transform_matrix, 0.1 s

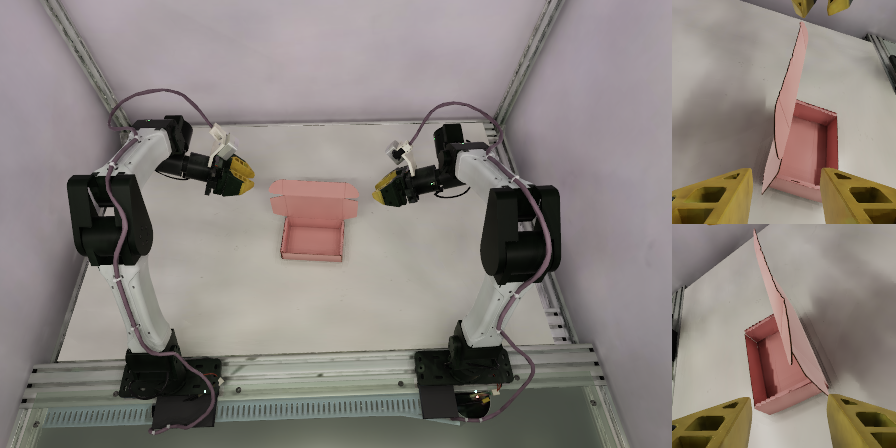R 359 -146 172, 9 89 -44, 84 -31 -45, 36. L 388 146 189, -3 -92 -39, -96 -9 26, 32. Camera -179 -23 900, 53 -3 -85, -4 -100 1
right matrix: 0.540 0.837 0.089 0.359 0.332 -0.308 0.891 -0.146 0.773 -0.452 -0.444 0.172; gripper: 0.036
left matrix: 0.274 -0.961 -0.025 0.388 -0.385 -0.086 -0.919 0.146 0.881 0.261 -0.393 0.189; gripper: 0.032

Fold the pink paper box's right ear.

right matrix: 0.513 0.854 0.082 0.358 0.294 -0.265 0.918 -0.144 0.806 -0.447 -0.387 0.183; gripper: 0.037
left matrix: 0.274 -0.962 -0.025 0.388 -0.385 -0.086 -0.919 0.146 0.882 0.261 -0.393 0.189
